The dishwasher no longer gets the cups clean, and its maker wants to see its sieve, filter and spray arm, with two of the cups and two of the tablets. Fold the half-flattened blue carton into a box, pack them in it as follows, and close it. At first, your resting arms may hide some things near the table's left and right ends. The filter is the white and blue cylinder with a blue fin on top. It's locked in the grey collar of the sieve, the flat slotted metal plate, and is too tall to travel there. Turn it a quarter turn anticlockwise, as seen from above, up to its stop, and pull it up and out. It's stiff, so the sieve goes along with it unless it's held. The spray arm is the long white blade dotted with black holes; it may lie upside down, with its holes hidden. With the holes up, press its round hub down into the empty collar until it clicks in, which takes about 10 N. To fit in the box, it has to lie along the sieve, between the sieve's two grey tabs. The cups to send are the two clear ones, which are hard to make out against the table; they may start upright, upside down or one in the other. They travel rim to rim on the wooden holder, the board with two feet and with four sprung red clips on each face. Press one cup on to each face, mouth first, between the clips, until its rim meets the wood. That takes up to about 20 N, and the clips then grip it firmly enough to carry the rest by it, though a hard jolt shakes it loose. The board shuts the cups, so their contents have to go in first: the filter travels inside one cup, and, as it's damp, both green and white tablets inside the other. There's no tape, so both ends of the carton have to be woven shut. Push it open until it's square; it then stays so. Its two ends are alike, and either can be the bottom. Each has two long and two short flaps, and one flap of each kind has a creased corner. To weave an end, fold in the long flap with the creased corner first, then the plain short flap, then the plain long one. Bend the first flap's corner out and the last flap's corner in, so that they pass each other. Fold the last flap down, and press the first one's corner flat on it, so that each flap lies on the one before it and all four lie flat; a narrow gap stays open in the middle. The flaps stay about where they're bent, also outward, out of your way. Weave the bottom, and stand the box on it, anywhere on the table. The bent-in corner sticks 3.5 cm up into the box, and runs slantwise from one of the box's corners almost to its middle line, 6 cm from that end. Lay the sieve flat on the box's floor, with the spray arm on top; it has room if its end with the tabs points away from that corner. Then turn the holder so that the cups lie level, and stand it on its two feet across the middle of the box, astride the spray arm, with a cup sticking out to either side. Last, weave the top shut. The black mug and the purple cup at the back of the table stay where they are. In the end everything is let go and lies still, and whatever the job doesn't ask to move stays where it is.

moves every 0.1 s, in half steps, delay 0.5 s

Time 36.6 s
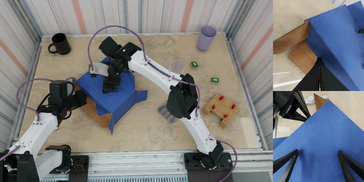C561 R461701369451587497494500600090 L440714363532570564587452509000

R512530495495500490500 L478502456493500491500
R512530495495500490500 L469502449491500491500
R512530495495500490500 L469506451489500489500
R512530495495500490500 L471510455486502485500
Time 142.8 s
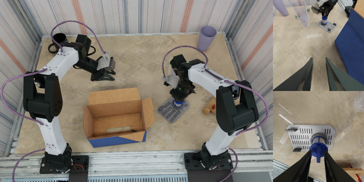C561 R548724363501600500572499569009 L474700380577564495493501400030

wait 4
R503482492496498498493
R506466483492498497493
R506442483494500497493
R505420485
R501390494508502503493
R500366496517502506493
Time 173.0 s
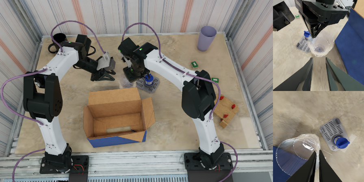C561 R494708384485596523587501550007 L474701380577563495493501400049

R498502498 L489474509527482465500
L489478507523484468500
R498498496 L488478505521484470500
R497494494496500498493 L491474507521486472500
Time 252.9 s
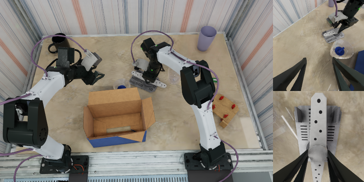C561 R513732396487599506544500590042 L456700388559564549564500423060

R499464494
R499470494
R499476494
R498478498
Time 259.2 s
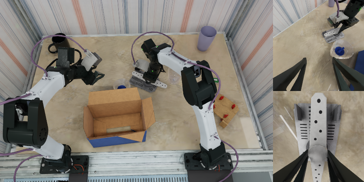C561 R514732395487599508543498590042 L456700388559564549564500423060

R500518496
R500518496
R500518496
R500518496
R500518496
R500518496
R500518496
R500518496
R500518496
R500518496
R503532488492500497490
R508544481487500493490
R511556473483500492490
R515568466481500490490
R518580458477500486490
R521592452472500485490
R525602445468500483490
R528614437464500479490
R528614439464500479490
R526614439466500481490
R526614441466500481490
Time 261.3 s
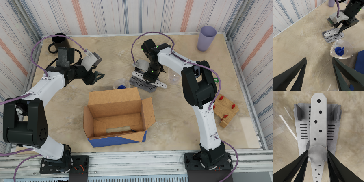C561 R514732395487599509543498590042 L456700388559564549564500423060

R526614441466500481490
R521596452472500485490
R516580460477500488490
R511564469481500492490
R506548477485500493490
R503532488490500497490
R498514498496500498490
R501506492494500499490
R503496488492500497490
R503486488492500497490
R501474492492500497490
R499464494494500499490
R496456502498500500490
R498466500
R498474498
R500478496
R498478498
R498478498
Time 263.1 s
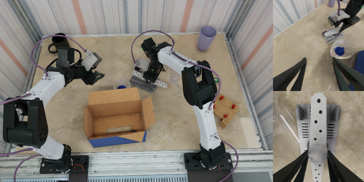C561 R514730395487599508543498590042 L456700388559564549564500423060

R498478500
R498482500
R498490496
R499498494
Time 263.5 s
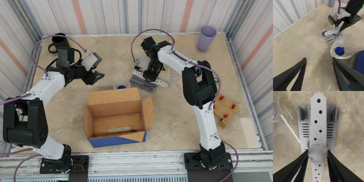C561 R514729395488599507543499590042 L456700388559564549564500423060

hold
hold
hold
hold
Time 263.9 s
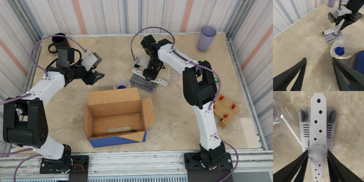C561 R514726396487599508543499590042 L456700388559564549564500423060

hold
hold
R496508502
R494514503502500504490
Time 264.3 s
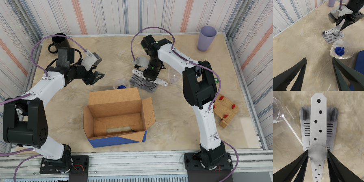C561 R514726395488599507543499590042 L456700388559564549564500423060

R494520503
R496526498
R499528494
R501530492
R499526494498498502490
R499524494
R500518496
R500518496
R500516496
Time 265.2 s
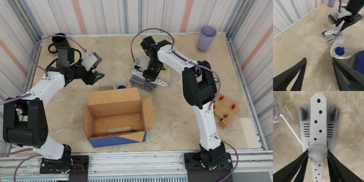C561 R514729394488599507543499590042 L456700388559564549564500423060

R500516496
R500516496
R500516496
R502512496
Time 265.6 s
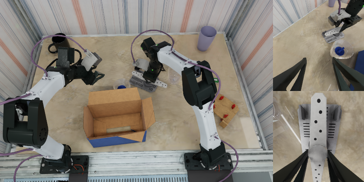C561 R514730394488599507543499590042 L456700388559564549564500423060

R500506500
hold
hold
hold
hold
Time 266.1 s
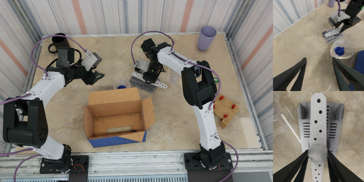C561 R514731394487599506543500590042 L456700388559564549564500423060

hold
R504500502
R506500503
R506500503
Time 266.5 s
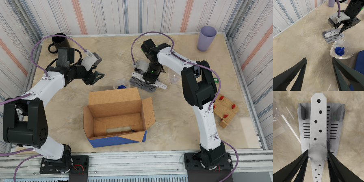C561 R514732394487599506543500590042 L456700388559564549564500423060

R502500502
R502502504
R502504504
R500506504
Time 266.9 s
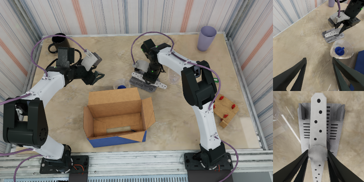C561 R514732394487599506542500591042 L456700388559564549564500423060

R500508504
R502510504
R502512502
R502512502
R502510502
R502510502
R502508502
R502510502
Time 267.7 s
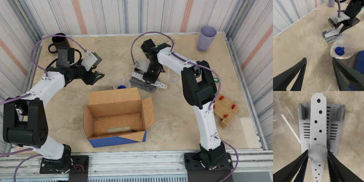C561 R514732394486599507542500591042 L456700388559564549564500423060

R502508502
R502508502
R502508500
R502508500
R502508500
R502508502
R502508500
R502506500
R502506502
R502506502
R502506500
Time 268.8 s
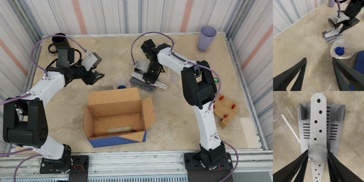C561 R514732394486599506542500591042 L456700388559564549564500423060

R502506500
R502506500
R504506502
R504504502
R506504503
R507504505
R507504505
R509506507
R508504503
R506490503
R506490501
R506492501
